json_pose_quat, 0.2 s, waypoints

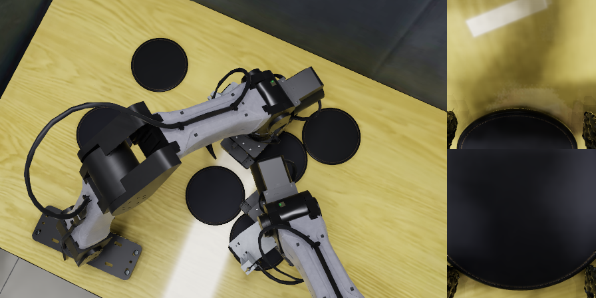R 168 -81 14, 1 0 -100, 44 90 1, 94. L 309 16 23, 0 0 -100, 95 -33 0, 94. Camera 62 -20 1059, 19 8 -98, 40 -92 0
{"right": {"position": [0.168, -0.081, 0.014], "rotation": [0.006, 0.225, 0.974, 0.004], "gripper": 0.094}, "left": {"position": [0.309, 0.016, 0.023], "rotation": [0.000, -0.814, -0.581, 0.000], "gripper": 0.094}}

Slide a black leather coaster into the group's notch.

{"right": {"position": [0.163, -0.076, 0.015], "rotation": [0.006, 0.233, 0.972, 0.004]}, "left": {"position": [0.307, 0.016, 0.016], "rotation": [-0.001, -0.816, -0.578, -0.001]}}
